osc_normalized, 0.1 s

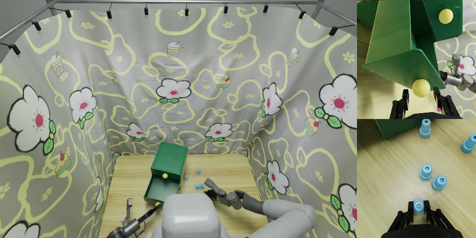R 369 -154 33, 43 51 -75, 76 -65 0, 18. L 272 145 116, 62 -76 -21, -9 -33 94, 45. Camera -81 47 1257, 68 -3 -73, -3 -100 1

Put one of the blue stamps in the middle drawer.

[0.007, 0.000, 0.014, 0.000, -0.007, -0.002, 1.00, 0.000, 0.000, 0.000, 0.000, 0.000, 0.000, -0.28]
